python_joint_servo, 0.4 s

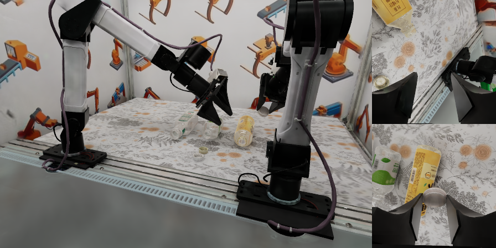R joints 3 79 51 -17 -20 0, 352 -232 125, 64 36 -68, 29 -93 -22, 39. L joints -58 98 64 -5 14 -46, 186 -122 131, 18 -78 -60, -36 -62 70, 57. Camera -505 -263 358, 88 34 -34, 36 -93 0
right.servo_j([0.057, 1.379, 0.890, -0.302, -0.344, 0.001])
right.gripper.move(0.039)
left.servo_j([-1.018, 1.709, 1.112, -0.079, 0.246, -0.811])
left.gripper.move(0.057)

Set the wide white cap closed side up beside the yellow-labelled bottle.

right.servo_j([0.040, 1.780, 1.238, -0.734, -0.010, 0.020])
right.gripper.move(0.033)
left.servo_j([-1.236, 1.823, 1.310, -0.598, -0.172, -0.521])
